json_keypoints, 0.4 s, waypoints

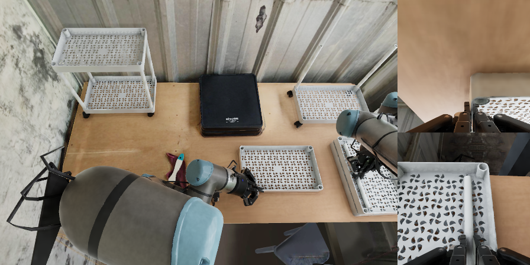R 366 -551 51, -42 0 -91, 0 100 0, 12. L 330 -189 26, -2 -74 -67, 100 -3 0, 4. Camera 117 55 891, 47 -4 -88, -4 -100 2
{"right": {"points": [416.5, -551.2, 160.0, 366.4, -567.6, 50.9, 366.3, -535.2, 50.9]}, "left": {"points": [333.0, -100.3, 106.6, 342.3, -189.3, 25.8, 318.2, -188.5, 25.7]}}

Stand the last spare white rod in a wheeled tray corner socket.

{"right": {"points": [419.1, -551.4, 192.1, 370.2, -560.9, 82.5, 370.2, -540.9, 82.6]}, "left": {"points": [333.0, -100.3, 106.8, 340.4, -189.4, 26.1, 320.4, -188.7, 26.0]}}
